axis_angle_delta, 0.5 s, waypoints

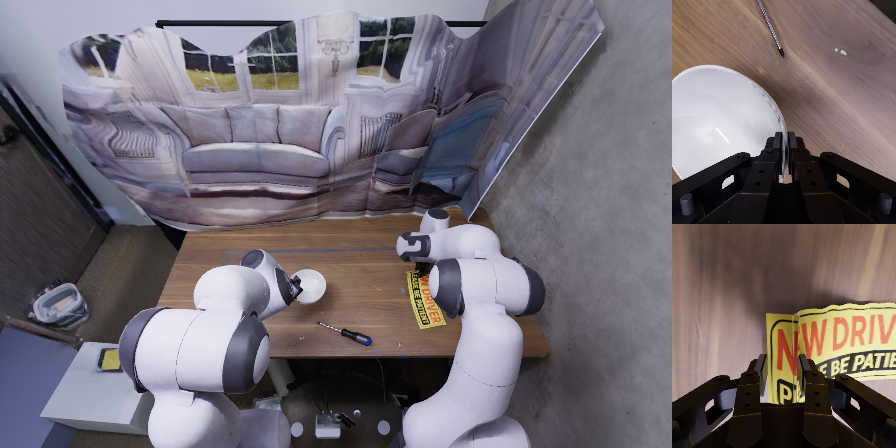R 602 -324 73, -2 0 -100, -99 -13 2, 27. L 458 172 133, 18 -22 -96, -63 72 -29, 5. Camera -112 29 1153, 67 -1 -74, -2 -100 0

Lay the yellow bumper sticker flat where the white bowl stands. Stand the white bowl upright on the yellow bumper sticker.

right position: 0.3 8.6 0.3; rotation: 0.02 -0.04 1.00 27.2; gripper: 0.0
left position: -0.7 0.5 0.4; rotation: 0.58 -0.29 -0.76 1.1; gripper: 0.0
